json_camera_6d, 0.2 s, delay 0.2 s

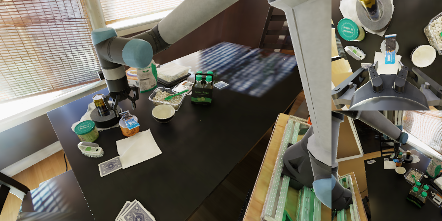R -167 -2 662, 7 78 62, 84 -38 39, 63. Camera 555, -7 -79 -62
{"arm": {"position": [-0.167, -0.002, 0.662], "rotation": [-0.541, -0.490, 0.684, 0.838, -0.382, 0.390], "gripper": 0.063}}

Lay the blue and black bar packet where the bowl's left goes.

{"arm": {"position": [-0.169, -0.011, 0.703], "rotation": [-0.511, -0.503, 0.697, 0.857, -0.364, 0.365], "gripper": 0.063}}
